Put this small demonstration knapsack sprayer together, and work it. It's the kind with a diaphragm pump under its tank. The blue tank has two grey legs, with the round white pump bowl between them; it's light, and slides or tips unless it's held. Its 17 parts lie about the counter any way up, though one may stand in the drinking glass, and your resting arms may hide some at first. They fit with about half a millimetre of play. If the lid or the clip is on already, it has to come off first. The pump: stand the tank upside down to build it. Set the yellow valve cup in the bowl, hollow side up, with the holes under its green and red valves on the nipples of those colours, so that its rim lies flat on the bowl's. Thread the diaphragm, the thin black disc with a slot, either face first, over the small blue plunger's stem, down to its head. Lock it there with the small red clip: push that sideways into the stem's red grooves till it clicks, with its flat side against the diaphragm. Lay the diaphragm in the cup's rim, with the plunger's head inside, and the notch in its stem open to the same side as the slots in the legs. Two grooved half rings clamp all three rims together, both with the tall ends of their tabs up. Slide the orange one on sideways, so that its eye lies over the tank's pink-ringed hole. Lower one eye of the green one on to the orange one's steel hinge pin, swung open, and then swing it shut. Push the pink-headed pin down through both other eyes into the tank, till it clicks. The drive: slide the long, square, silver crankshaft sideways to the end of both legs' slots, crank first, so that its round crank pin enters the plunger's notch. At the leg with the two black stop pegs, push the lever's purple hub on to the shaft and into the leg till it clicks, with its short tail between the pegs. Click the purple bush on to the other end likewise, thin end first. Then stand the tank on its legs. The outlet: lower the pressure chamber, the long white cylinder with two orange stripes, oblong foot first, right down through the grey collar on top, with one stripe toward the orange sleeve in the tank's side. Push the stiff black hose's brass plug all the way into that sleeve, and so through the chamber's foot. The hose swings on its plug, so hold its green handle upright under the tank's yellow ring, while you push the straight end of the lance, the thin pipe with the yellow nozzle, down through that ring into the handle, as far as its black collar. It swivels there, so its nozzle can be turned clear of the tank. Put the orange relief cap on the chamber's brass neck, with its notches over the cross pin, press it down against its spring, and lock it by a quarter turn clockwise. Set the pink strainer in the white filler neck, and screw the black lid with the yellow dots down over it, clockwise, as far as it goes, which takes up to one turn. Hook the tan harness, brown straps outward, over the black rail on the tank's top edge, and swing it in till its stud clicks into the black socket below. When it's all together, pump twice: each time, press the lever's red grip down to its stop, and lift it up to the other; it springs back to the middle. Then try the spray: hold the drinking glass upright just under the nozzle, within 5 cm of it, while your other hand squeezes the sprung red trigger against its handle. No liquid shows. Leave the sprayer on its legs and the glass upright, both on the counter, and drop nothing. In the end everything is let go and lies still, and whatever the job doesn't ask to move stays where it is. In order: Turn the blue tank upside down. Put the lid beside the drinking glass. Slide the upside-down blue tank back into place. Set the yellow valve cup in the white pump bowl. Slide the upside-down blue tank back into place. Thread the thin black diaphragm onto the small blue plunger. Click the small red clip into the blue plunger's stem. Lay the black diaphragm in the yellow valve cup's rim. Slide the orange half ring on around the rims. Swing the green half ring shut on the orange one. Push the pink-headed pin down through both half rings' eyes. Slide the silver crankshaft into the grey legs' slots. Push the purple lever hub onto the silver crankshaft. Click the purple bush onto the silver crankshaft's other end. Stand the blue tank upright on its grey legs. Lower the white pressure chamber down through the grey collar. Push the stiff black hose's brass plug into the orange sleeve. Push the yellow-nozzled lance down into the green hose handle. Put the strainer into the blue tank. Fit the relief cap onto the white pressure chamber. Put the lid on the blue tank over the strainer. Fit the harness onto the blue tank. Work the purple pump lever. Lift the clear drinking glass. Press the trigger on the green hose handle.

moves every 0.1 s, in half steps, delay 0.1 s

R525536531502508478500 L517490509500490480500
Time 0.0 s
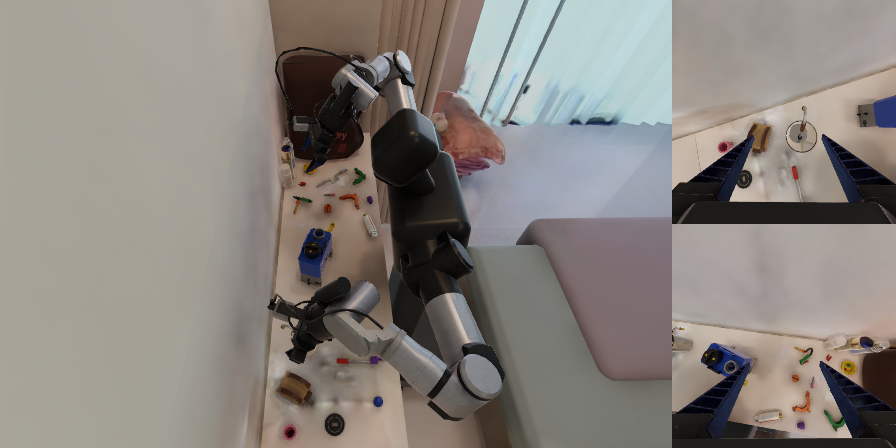C553 R475700463442581489480499598104e545656524 L475733332446583514526500597104e563677289

R549572562502518456500 L535480519500482457500
R558588578504522448500 L543468508495480452500
R558586578504522448500 L553472492493478454500
R560586579504522446500 L561476477491480453500
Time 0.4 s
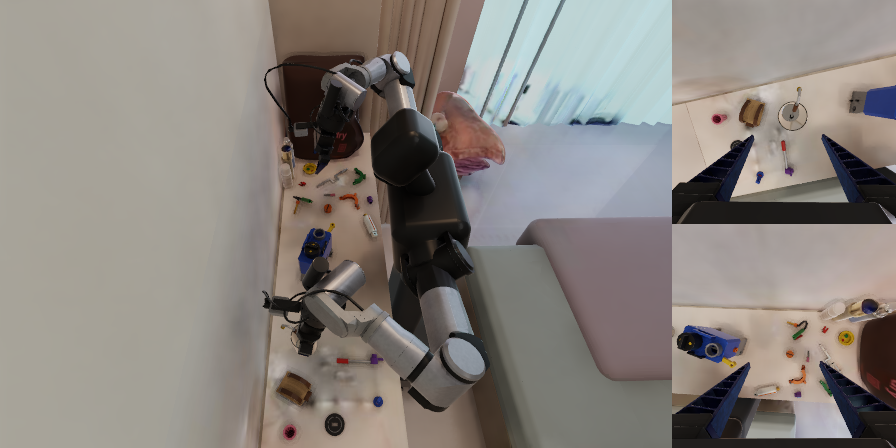C553 R486716477472596497493501600104e544658525 L486730334475597506511496599104e554668292

R561586577504522446500 L565478468489484453500
R536552546502514468500 L537486479493490474500
R511516514500504490500 L508496491497496493500
hold
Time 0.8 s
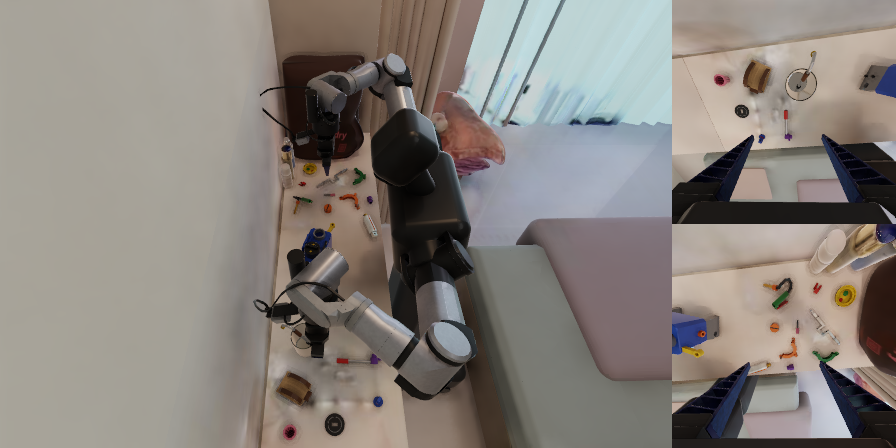C553 R494727487495600500503500600104e543660526 L494727330495600500503500600104e548662295

hold
hold
hold
R504506489490538486500 L496502552502520498490
R508512477481574474500 L490502604507538497490
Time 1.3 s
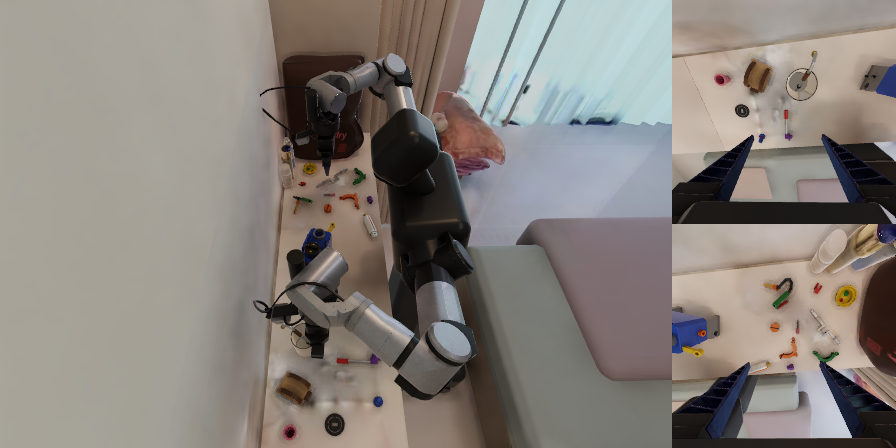C553 R495727486498600498514502599104e542660526 L494727333495600501508499600100e545660298

R507514475477586469500 L490502624505544497484
R505514474477586469500 L491502622505542497489
R503514474478586467500 L491504622502540498484
R505514474478588467500 L489504622498536502489
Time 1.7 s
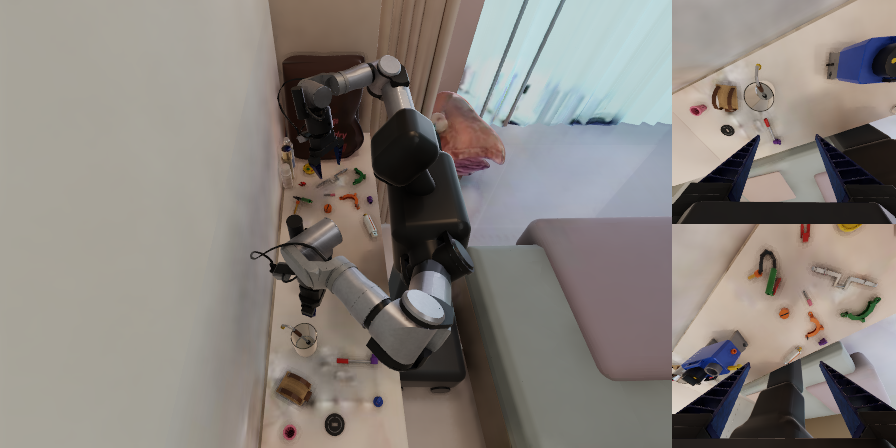C553 R496729480514596477571507570104e542662527 L491727359499600506538495592080e533650310

R505514474480586468500 L491502622496532501484
R505514474478584465500 L491502622498530502489
R507516473479582459500 L490502624498526502484
R507518473478580455500 L490502624496524499489
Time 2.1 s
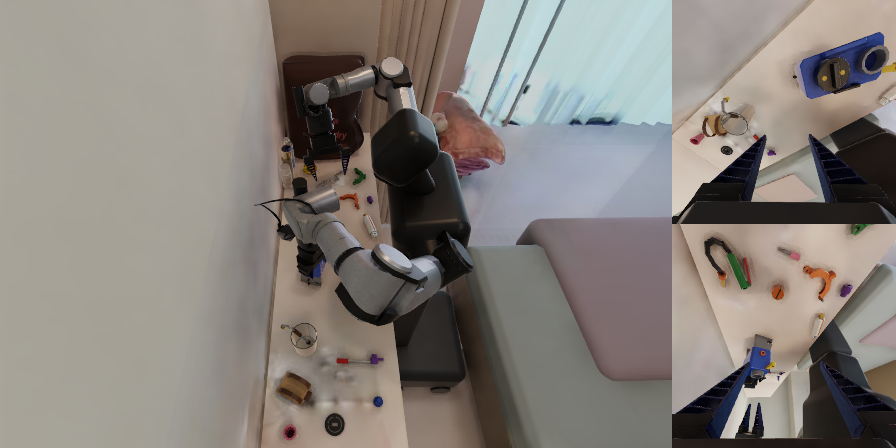C553 R498732474516586452598490514104e547665529 L490728384499600503557498582061e520644330

R508518471479576451500 L490502626496520499485
R510518471479574449500 L490502626496518499490
R510518469478572447500 L494500574498510500494
R512518468476570444500 L497498524
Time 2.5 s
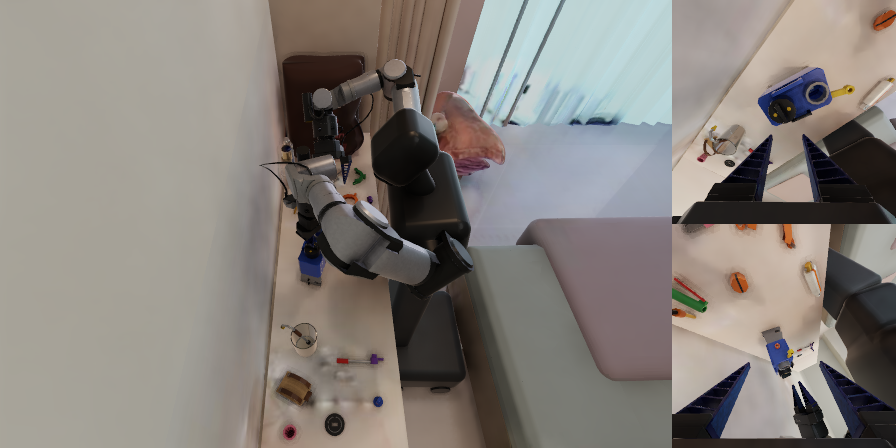C553 R499735467512571431582453467104e553668532 L488729407500600500567500574046e513643349

R510520467475568440500
R508522467475564438500
R504524466476560432500 Le491510494
R502524466475556428500 Le489512494
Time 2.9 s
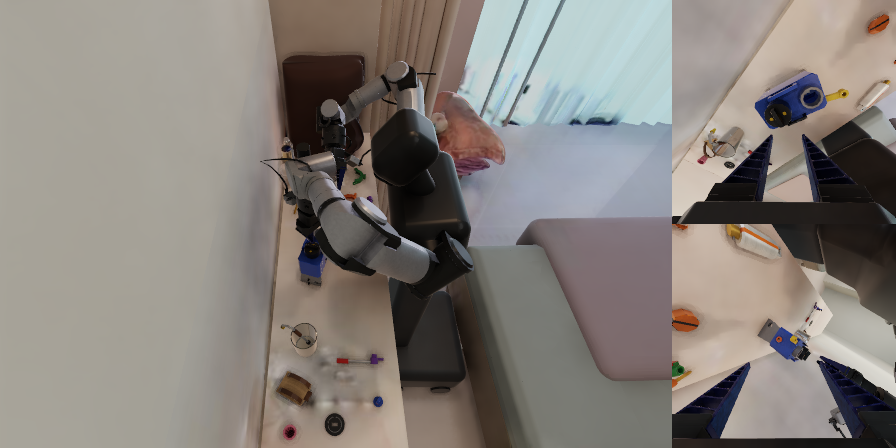C553 R499738460503553415530419450104e556670533 L488729406499600500567501575046e512644351

R501526465472550423500
R502524466478548422500
R504518480488528455500
R500506490490504490500
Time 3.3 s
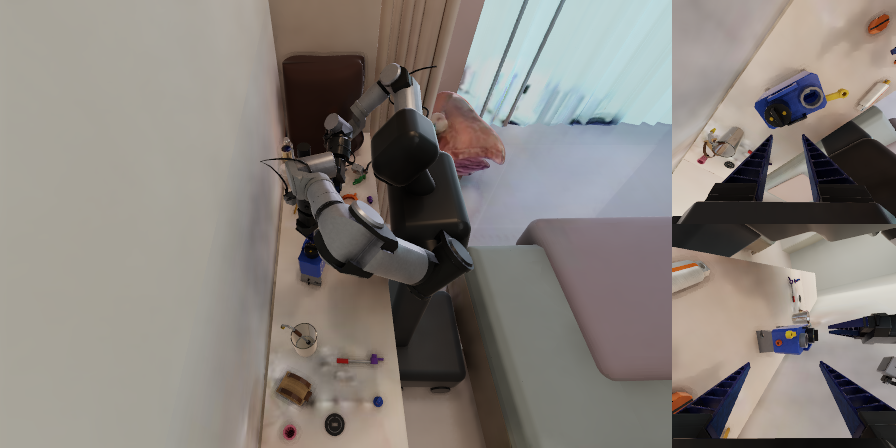C553 R500742454497540408474411462104e556672533 L488729407500600500567500574046e511645351

R492514480478514467500
R486522467466532434500e523624521
R485534440451542403500e519656518
R484540411440542389500e497658507 Le493510497
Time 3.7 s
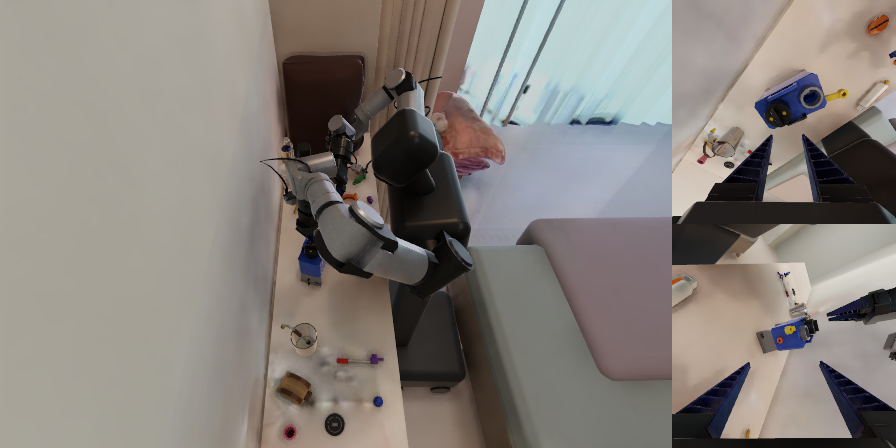C553 R498744455490531406450417478104e560684535 L488729407500600500567500575046e511645350

R484548403440538380500e483652495 Le491510496
R484546413446532390500e487630483
R480540435455528408500
R479540449459528417500
